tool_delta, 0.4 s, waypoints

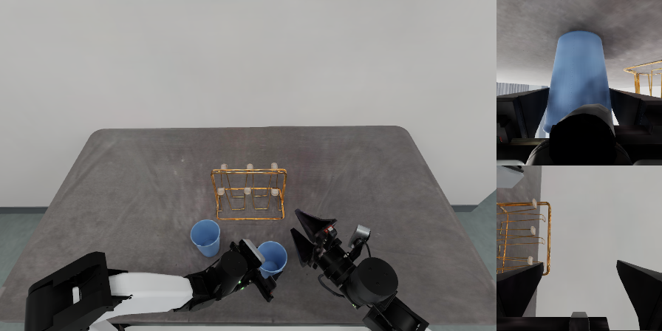R 96 524 280, -58 0 82, 3 -100 1, 87. L 45 717 268, 72 50 49, -57 2 82, 74. Camera 788, -2 76 65, 100 2 0

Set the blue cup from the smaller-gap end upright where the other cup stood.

R500500500500500500501 L502501500500501500514
